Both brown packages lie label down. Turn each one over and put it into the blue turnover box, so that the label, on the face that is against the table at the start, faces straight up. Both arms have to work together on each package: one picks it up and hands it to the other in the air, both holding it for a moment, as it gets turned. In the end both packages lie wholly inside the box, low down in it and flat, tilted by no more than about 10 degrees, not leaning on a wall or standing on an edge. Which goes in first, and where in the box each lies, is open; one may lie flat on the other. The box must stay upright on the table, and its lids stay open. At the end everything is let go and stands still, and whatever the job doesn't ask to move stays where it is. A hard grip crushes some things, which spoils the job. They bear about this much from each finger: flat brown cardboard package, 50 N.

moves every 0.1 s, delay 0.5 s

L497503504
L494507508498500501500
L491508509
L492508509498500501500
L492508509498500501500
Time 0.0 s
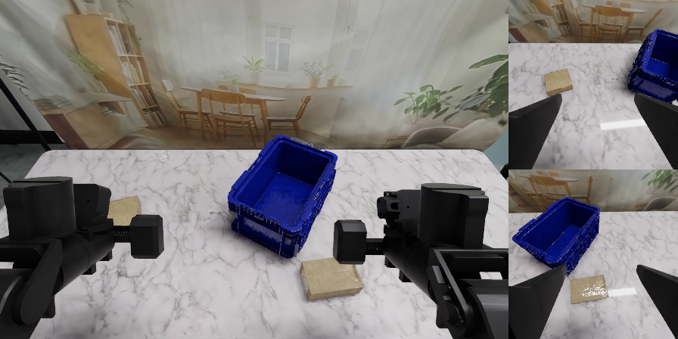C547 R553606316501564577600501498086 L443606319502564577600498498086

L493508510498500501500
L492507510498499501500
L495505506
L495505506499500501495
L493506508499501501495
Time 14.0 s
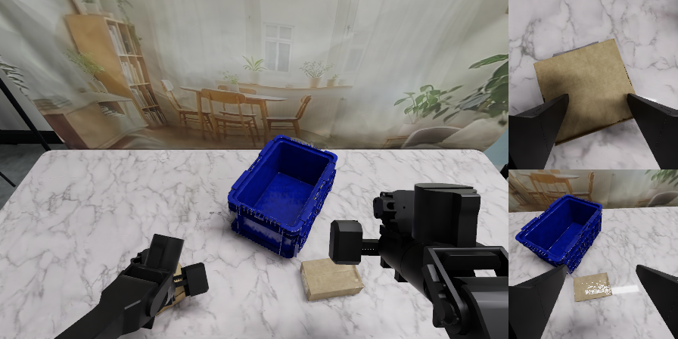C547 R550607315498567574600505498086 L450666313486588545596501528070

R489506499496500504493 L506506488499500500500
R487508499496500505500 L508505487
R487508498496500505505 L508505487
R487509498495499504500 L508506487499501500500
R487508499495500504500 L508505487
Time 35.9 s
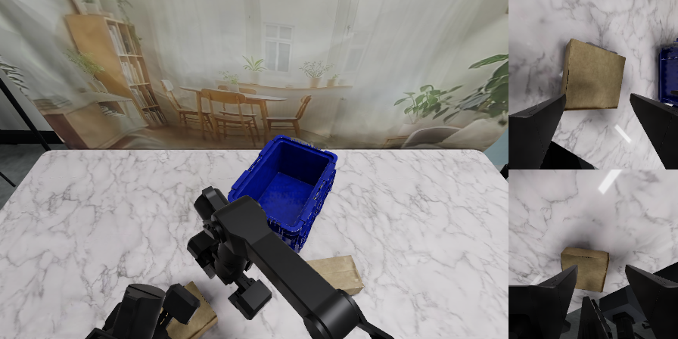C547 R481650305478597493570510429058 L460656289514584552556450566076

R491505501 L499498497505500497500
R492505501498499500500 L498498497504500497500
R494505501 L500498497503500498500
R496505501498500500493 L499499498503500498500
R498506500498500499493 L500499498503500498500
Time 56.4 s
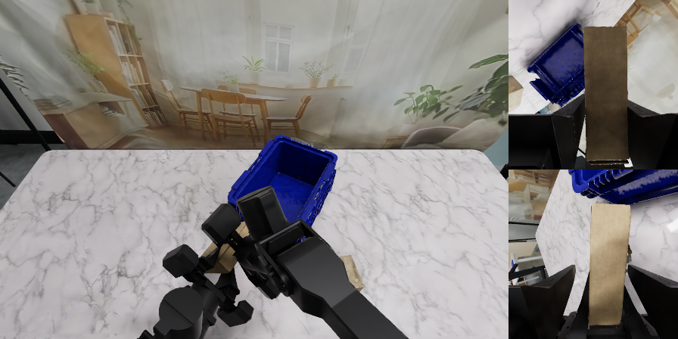C547 R487629317451574547563567460060 L486632317528524593436433537027

R499500500500500500489
R499500499500500500489
R500499500500500500489 L501500500500500500505
R500499500500500500489
R500499500500500500489
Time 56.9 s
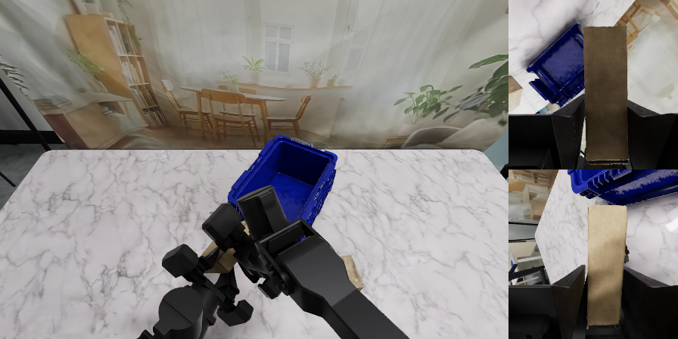C547 R487629317452574547563567460033 L486632317527524593436433536027

R500500500500500500489
R500500500500500500494
R500500500500500500489
R500500500500500500494
R500500500500500500494
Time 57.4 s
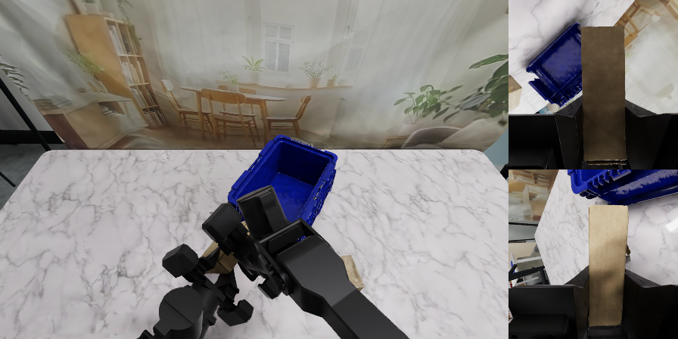C547 R487629317452574547563566460023 L486632317527524593436433536025

R500499500500500500494
R500501500500500500505
hold
hold
hold
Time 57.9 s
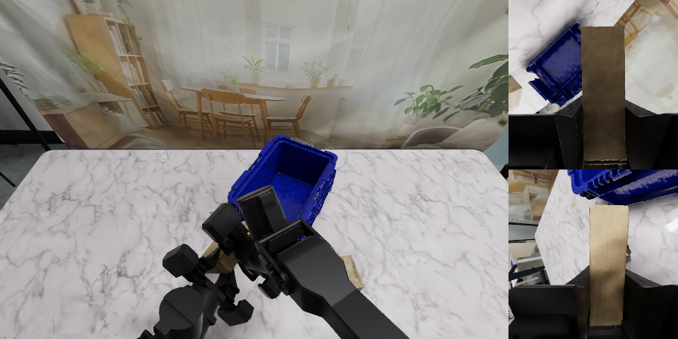C547 R487629317452574547563566460022 L486632317527524593436433536025

hold
L500500500500501500528
L500501500500501500528
L499501500500500500518
hold
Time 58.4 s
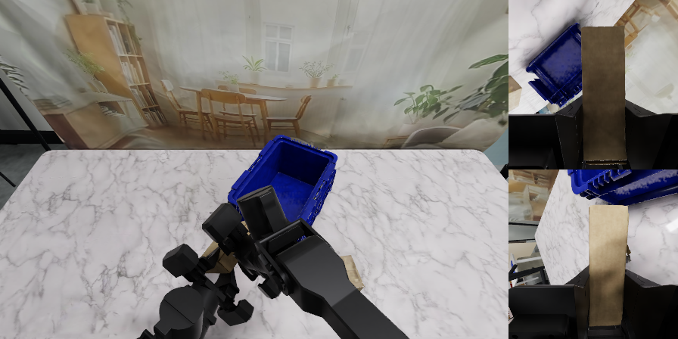C547 R487629317452574547563566460022 L486632317527524593436433536025

hold
hold
hold
hold
L498499495500500500535
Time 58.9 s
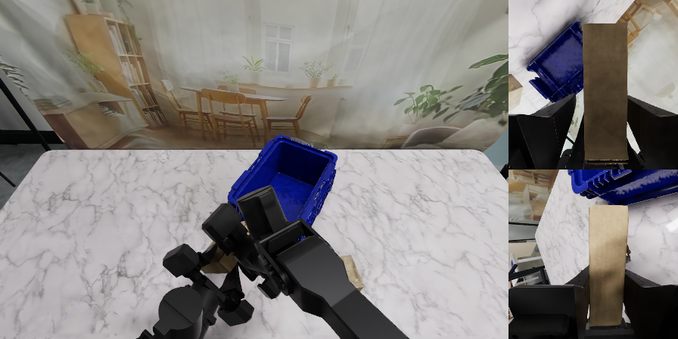C547 R487629317452574547563566460022 L486632317528524593436433537051

L497497489500500500535
L496497486500500500522
L496497486
L496498486
L496497486
L496497485
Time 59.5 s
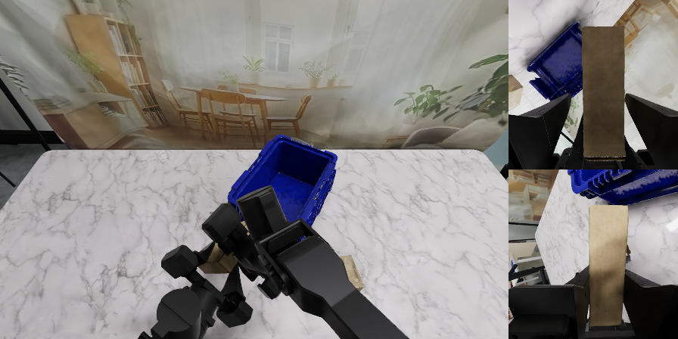C547 R487629317452574547563566460022 L485631315528524593436433537086

L496498485
L496498488
R502494502502498497500 L495499494
R504490504505495493500 L493499498
R504486506507493491500 L493499500499499499500
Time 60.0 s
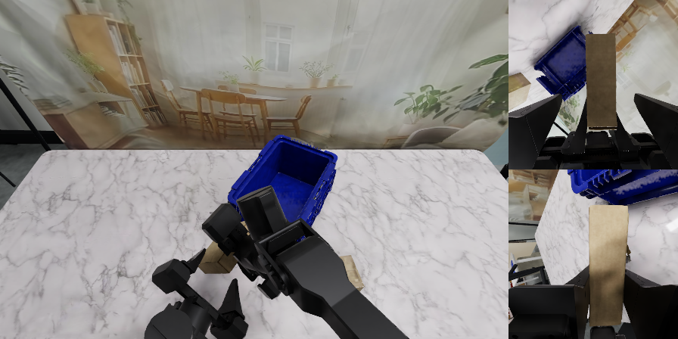C547 R487629317452574547563566460022 L483630308528523593436432536086

R503491504505495494500 L496500499
R503491504505496494500 L496500499
R504490506506495492500 L494498499
R504486507507493491500 L492498500
R502493504504495494500 L496501499
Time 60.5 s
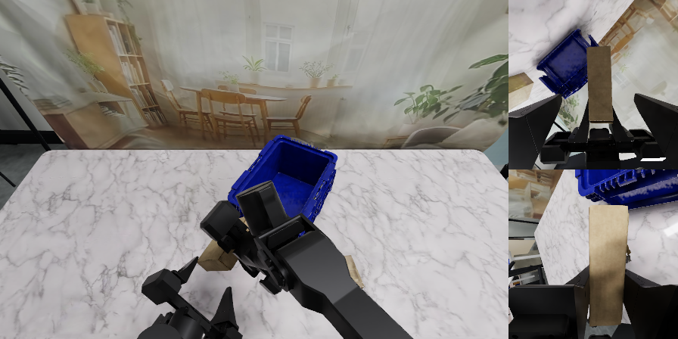C547 R488626318454575548570564467022 L480629305527524593436433536086

R503493504504496494500 L496500499499499499500
R504490505505495492500 L494500499
R505487506506493490500 L493499499
R505488507506492489500 L492499500
R505489507507492488500 L492500499499499500500
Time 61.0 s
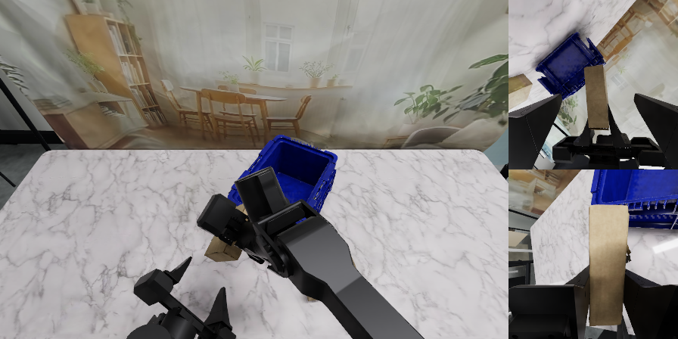C547 R490621321458575551579557480022 L478629305527524593435433536086

R505491506506494490500 L493499499
R505490507506493490500 L493500499500499499500
R506490508506492488500 L492498499
R505492507505493490500 L493500499499499499500
R505491507505493489500 L492499499
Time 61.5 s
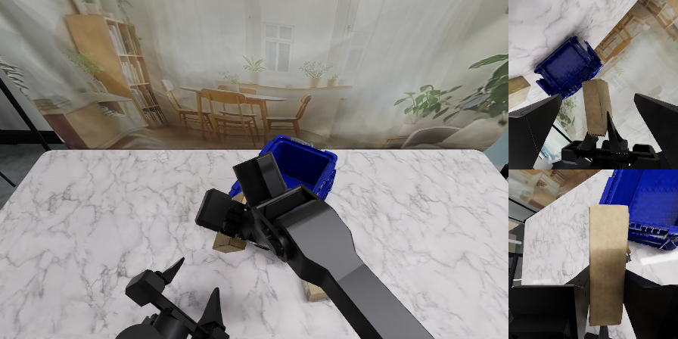C547 R492616324465577553589545494022 L474628304526525593434434536086

R505491508505492488500 L491498499500498499500
R504493506504494490500 L493499500
R506494507504494489500 L494500499
R506493509506491487500 L490498499499498499500
R505495507504493490500 L493499499
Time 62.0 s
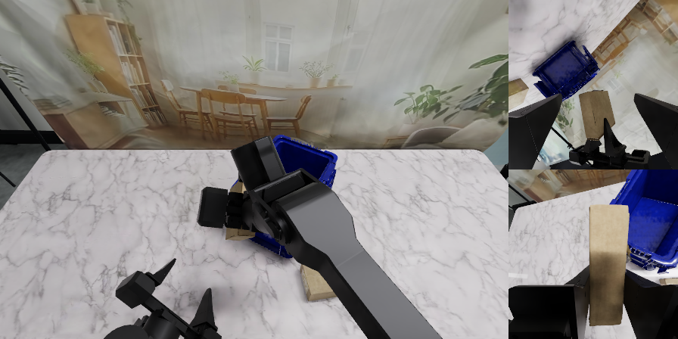C547 R494611328470577556595530509022 L470628304524526594432435535086

R505496507504493490500 L494499499
R506495509504492487500 L491498499500498499500
R508495511505490483500 L489499499
R508496511505489483500 L489500499500498499500
R508498511504489483500 L488499499
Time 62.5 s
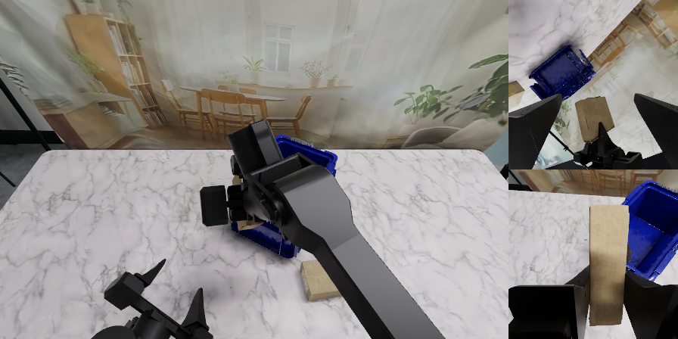C547 R497607331478578559596508525022 L466628304522526594431436534086

R508500511504490483500 L489498499500498499500
R508501511504490483500 L489499499499497499500
R508503512503490482500 L489499499499497499500
R507504512502490483500 L489499499500497499500
R508505511502490484500 L490499499500498499500
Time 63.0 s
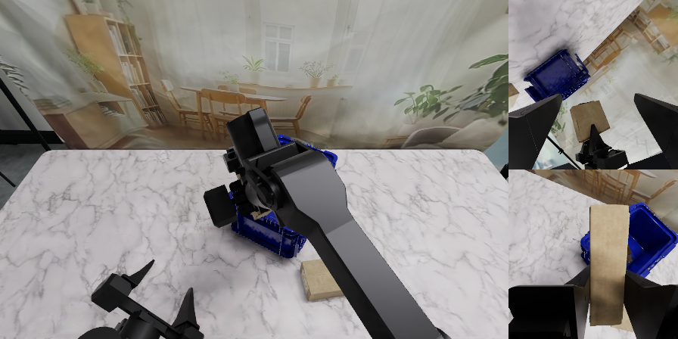C547 R501605337487578561590483541023 L461627303519525595428437531086

R505504507502493490500 L494500499
R505505507501495491500 L494500499500499499500
R505505508501495490500 L494499499500498499500
R505505508501494489500 L493498499
R503504504500495492500 L496500500
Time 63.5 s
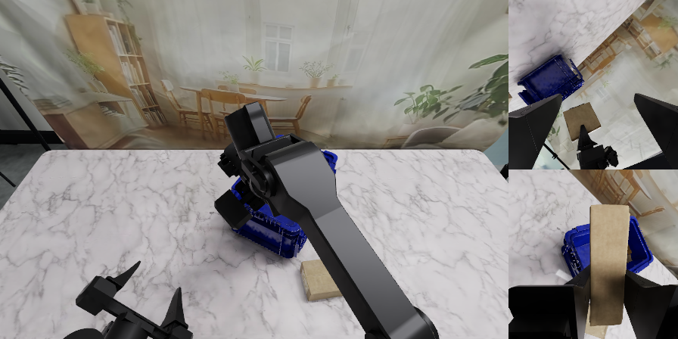C547 R505607342498577563572457555023 L456627303515526596426438528086

R503504504500497494500 L496499500
R503505505500497494500 L496499500500499499500
R503505505500496494500 L496499499
R502506504500496494500 L497499499
R502505504500497494500 L497499500500499500500
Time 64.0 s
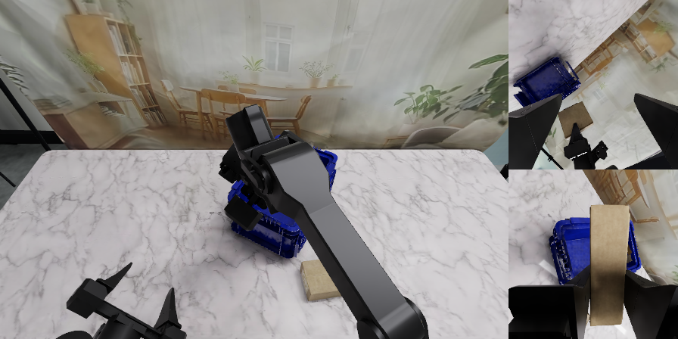C547 R507610345503576565558446561023 L453627302513526596425439526086

R502504504501498495500 L497498500
R501503502500498497500 L498499500
R502503502500498497500 L498499500
R501502502500498497500 L498500500500499499500
R502504503500498496500 L498498500
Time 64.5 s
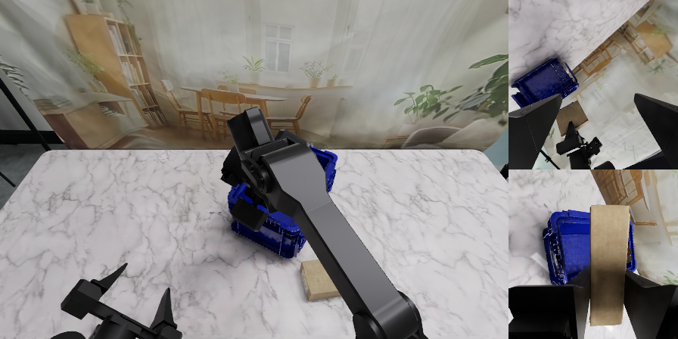C547 R508612347507576565550441564023 L451626302512526596424440526086

R502504503500498496500 L498499500
R502504503500499496500 L498500500
R501504503500498496500 L498500500
R501503502500498496500 L498499499500499500500
R501503503500498497500 L498500499
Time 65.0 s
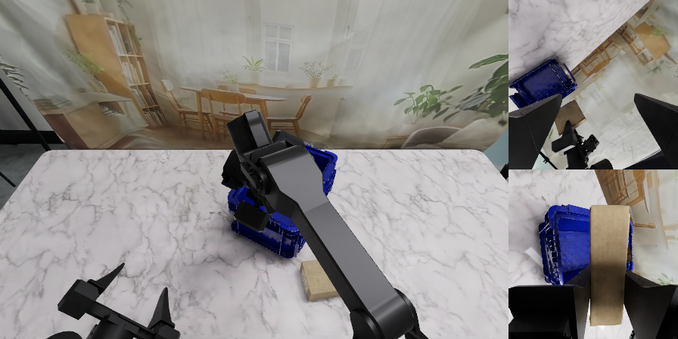C547 R509613348509575565544438565023 L450626302511526596424440525086

R502504503499498497500 L498499500
R502505503499498496500 L497499500
R500502502
hold
hold
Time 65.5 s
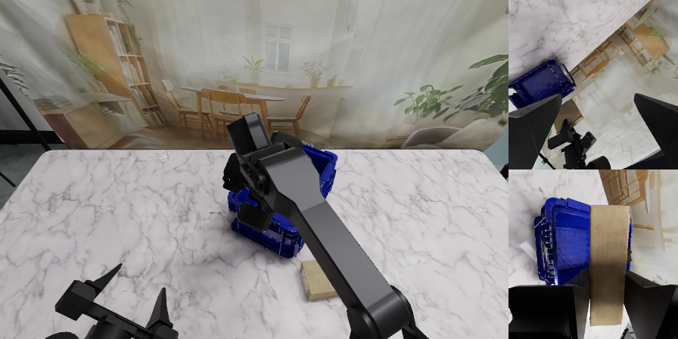C547 R510615350511575566538436567023 L449626302510526596423440524086

hold
hold
R502503505501500500500
R505506510
R507507512502500499500
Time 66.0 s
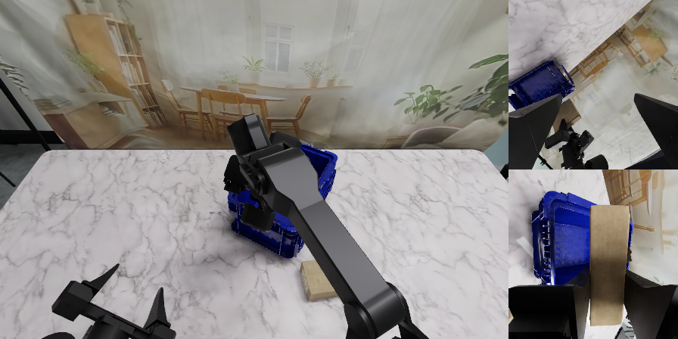C547 R510616351513575565534435568023 L448626302510526596423441524086

R507506512
R506506512502499499500
R506505512502499498500
R505505511
R505505510502500499500
R505505511
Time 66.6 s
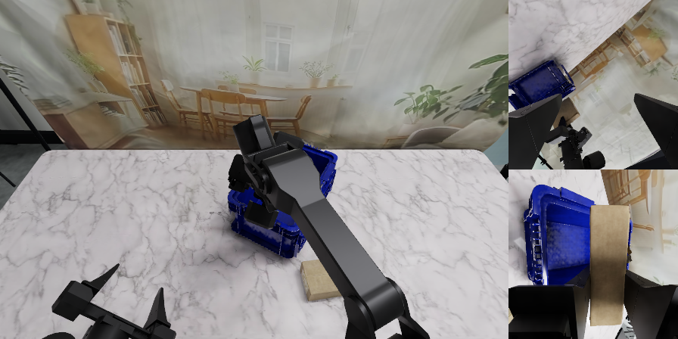C547 R513619355513573567534433566023 L448626302510526596423441524086

R506506513502500499500
R506505512
R506506512502500499500
R505505513
R504505510501499499500
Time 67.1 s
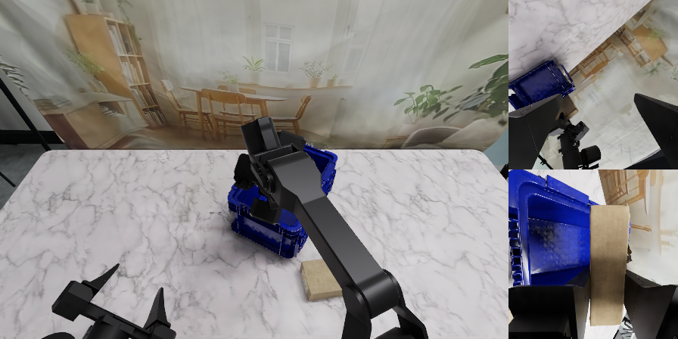C547 R515622360514571569533431565023 L448626302510526596423441524086

R506505510502499499500
R505506511502500498500
R506506513
R506505512502499499500
R507504512502499499500
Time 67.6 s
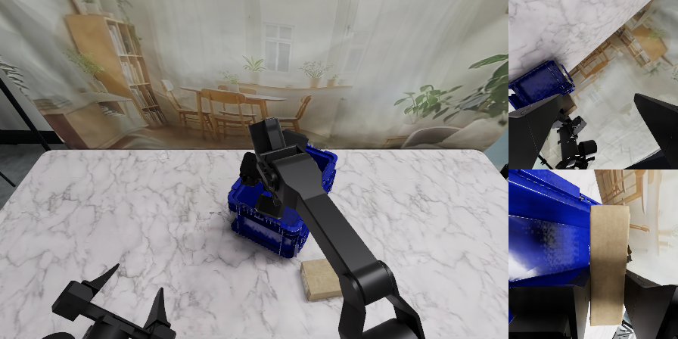C547 R518625366515569570531429563023 L448626302510526596423441524086

R506506512502500498500
R505504511
R504505510501499499500
R504507510501499499500
R506508511
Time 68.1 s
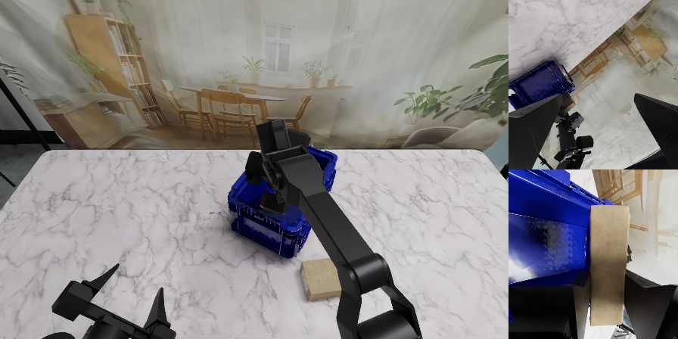C547 R521628372516567573529426561023 L448626302510526596423441524086

R505508511501500499500
R505508511502499499500
R504508511
R503505507
R501508503
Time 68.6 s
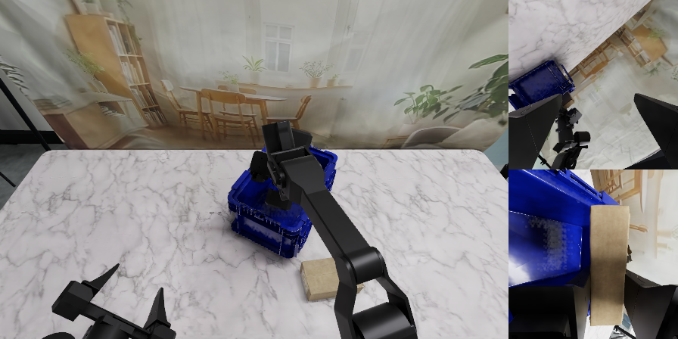C547 R524632377517565574527425560023 L448626302510526596423441524086

R500511502499500500500
R501515502
R501513503498500500500
R500515502498500501500
R500509502
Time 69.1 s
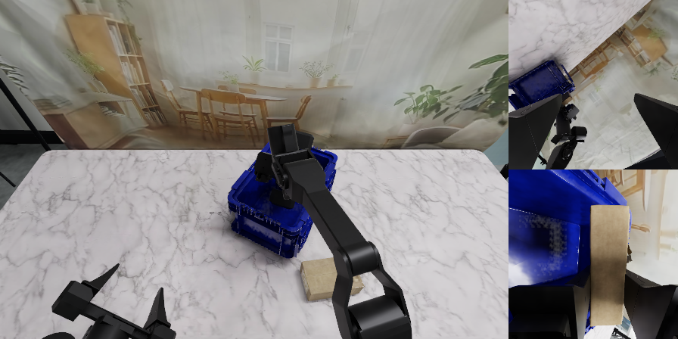C547 R526636381517564575526424559023 L448626302510526596423441524086

R500509501499500501500
R500511501498500501500
R500514501497499501500
R501515502
R500514502498500501500
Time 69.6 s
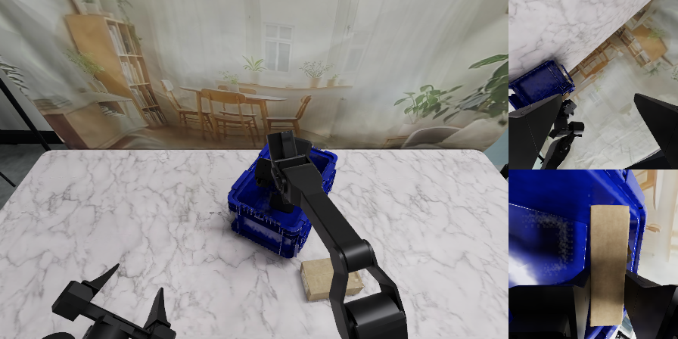C547 R526643382517566573527426561023 L448626302510526596423441524086

R500509501
R500509501
R500512501499500501500
R499511500
R499511500498500501500
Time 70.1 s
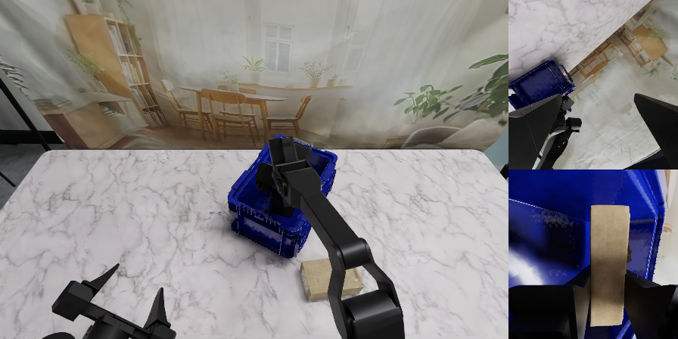C547 R526649382516569571527428564023 L448626302510526596423441524086

R500511501498500501500
R500508501
R500503501
R501500503500500501526
R501501504500500501526
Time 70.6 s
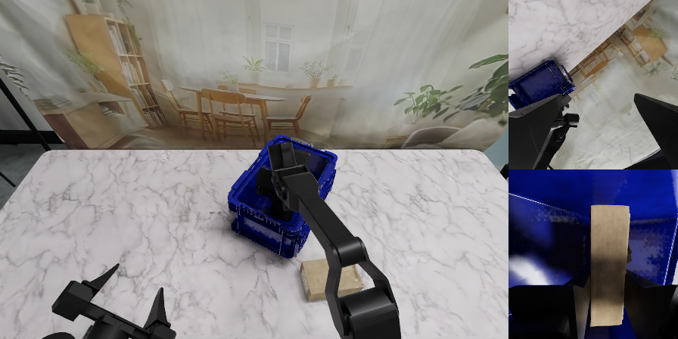C547 R526655382515571569528430566023 L448626302510526596423441524086

R503505506500500500531
R503509507500500500512
R502506505500500500508
R502505504500500500513
R502505505500499500515
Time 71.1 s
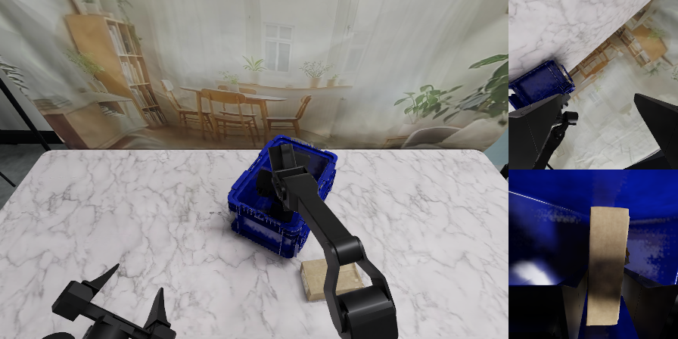C547 R526657383514572568529431567051 L448626302510526596423441524086

R502504505500500500507
R500504501499500501504
R499505498497500501507
R498504498497499501500
R498502497498499501500
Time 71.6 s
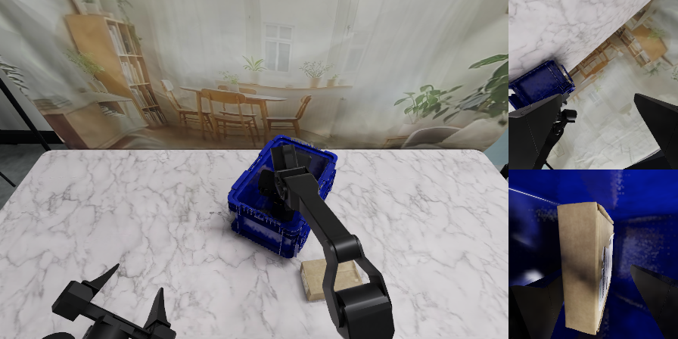C547 R528660386515572568529431567081 L448626302510526596423441524086

R498502495498500501500
R497502495497500501500
R498501496497500502500
R497499496
R498502495497500501500
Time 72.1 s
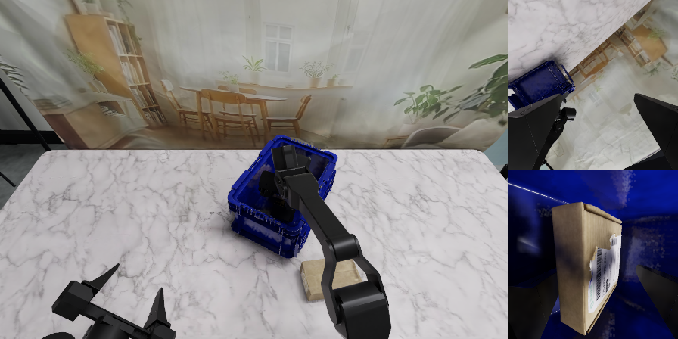C547 R528663386513575565530434569085 L448626302510526596423441524086

R497502495497500501500
R497500496498500501500
R498502495497500501500
R498500496
R499500496498500501500
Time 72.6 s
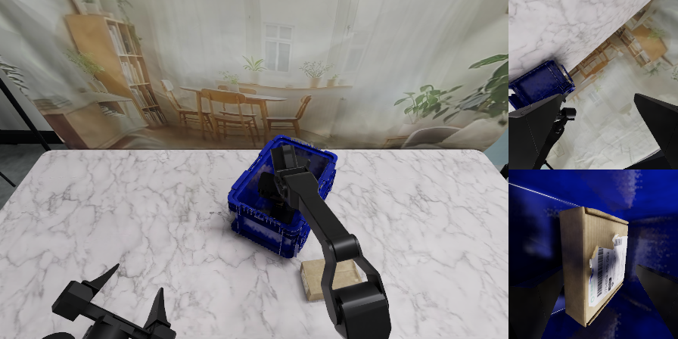C547 R527663383512577562531438572085 L448626302510526596423441524086

R498502495497500502500
R497500496
R498499498
hold
hold
